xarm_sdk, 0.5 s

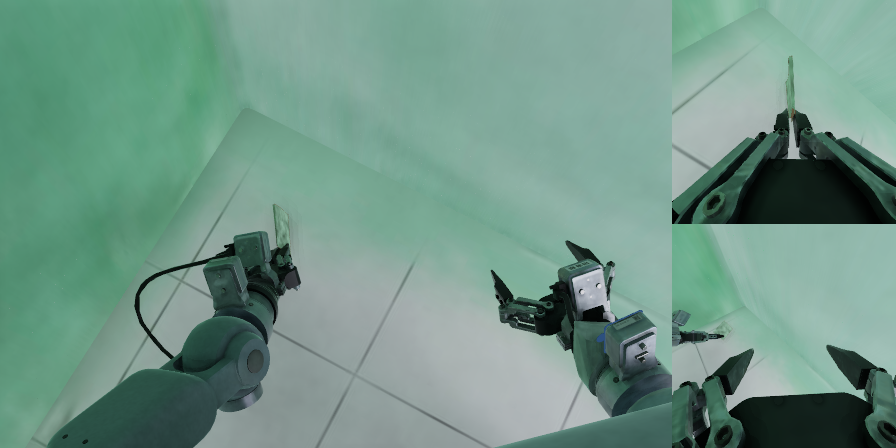R 302 -222 236, 81 11 -58, 14 -99 1, 101. L 434 71 45, 59 -32 -74, -12 -94 30, 7. Camera 116 67 1201, 28 -7 -96, -23 -97 0
right.set_servo_cartesian([302.4, -221.9, 235.7, 179.0, -54.3, 8.7])
right.set_gripper_position(850)
left.set_servo_cartesian([434.1, 71.2, 45.1, 157.8, -36.5, 6.2])
left.set_gripper_position(55)

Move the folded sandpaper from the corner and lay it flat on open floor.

left.set_servo_cartesian([352.1, 69.3, 42.5, 147.1, -33.9, 3.2])
left.set_gripper_position(4)
